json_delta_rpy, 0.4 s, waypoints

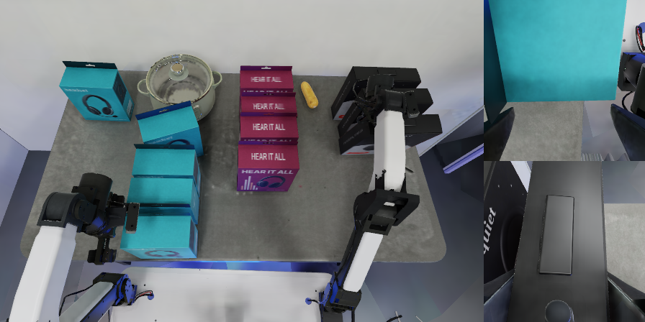R 482 -472 221, 21 -64 -74, -98 -10 -19, 62. L 142 299 188, 2 1 -100, -100 -5 -2, 87. Camera -9 -2 945, 44 -2 -90, 3 -100 4

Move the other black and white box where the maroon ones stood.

{"right": {"position": {"x": -10.3, "y": -5.1, "z": -11.9}, "rotation": {"roll": -2.3, "pitch": 9.1, "yaw": -0.7}, "grip": 0.25}, "left": {"position": {"x": 4.2, "y": -43.2, "z": -1.6}, "rotation": {"roll": -0.2, "pitch": -0.3, "yaw": 1.4}}}
